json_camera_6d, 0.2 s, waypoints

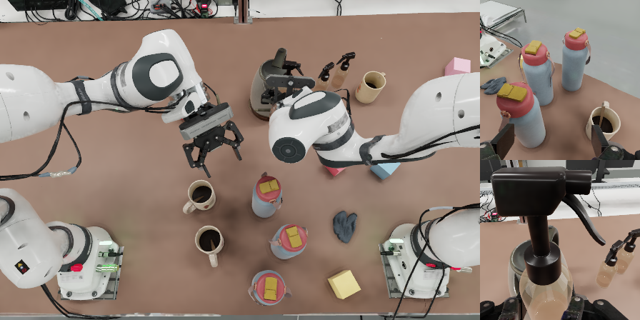R 139 -214 917, 10 -56 82, 100 8 -6, 42. L -41 21 785, 39 84 39, -86 48 -18, 85. Camera 1036, -2 -36 -93
{"right": {"position": [0.139, -0.214, 0.917], "rotation": [0.027, -0.826, -0.563, 0.995, 0.076, -0.064], "gripper": 0.042}, "left": {"position": [-0.041, 0.021, 0.785], "rotation": [0.333, 0.264, -0.905, -0.859, 0.481, -0.176], "gripper": 0.085}}

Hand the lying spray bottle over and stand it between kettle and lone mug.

{"right": {"position": [0.193, -0.224, 0.920], "rotation": [0.064, -0.806, -0.589, 0.989, 0.130, -0.071], "gripper": 0.005}, "left": {"position": [0.005, 0.016, 0.807], "rotation": [0.331, 0.208, -0.921, -0.834, 0.520, -0.183], "gripper": 0.086}}
